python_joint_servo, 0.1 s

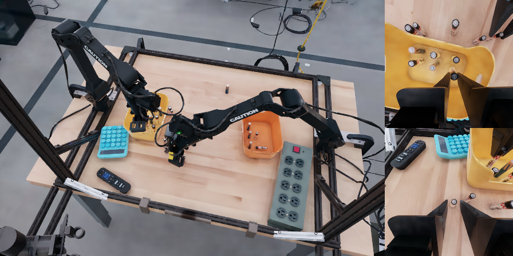R joints 16 137 104 -16 9 9, -149 128 39, -4 66 -75, 100 7 1, 24. L joints -21 79 48 -53 -5 -34, -73 237 74, 4 -13 -99, -98 -22 -1, 13. Camera -666 -84 993, 54 12 -83, 22 -98 0
right.servo_j([0.284, 2.397, 1.813, -0.282, 0.149, 0.159])
right.gripper.move(0.024)
left.servo_j([-0.369, 1.371, 0.835, -0.927, -0.081, -0.589])
left.gripper.move(0.013)

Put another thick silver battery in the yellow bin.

right.servo_j([0.284, 2.417, 1.829, -0.277, 0.148, 0.158])
right.gripper.move(0.000)
left.servo_j([-0.372, 1.403, 0.785, -0.847, -0.085, -0.597])
left.gripper.move(0.000)
